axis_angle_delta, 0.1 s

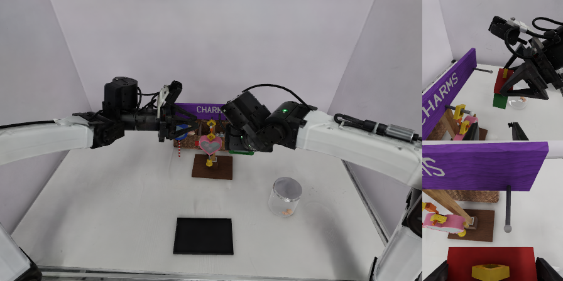R 342 -105 251, 74 4 -67, 2 -100 -4, 76. L 346 39 302, 21 -96 -18, -98 -21 0, 30. Camera -163 -11 691, 75 0 -67, 2 -100 2

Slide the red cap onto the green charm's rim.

right position: 0.5 -1.6 -1.4; rotation: -0.69 0.13 -0.71 6.3; gripper: 7.1
left gripper: 2.9
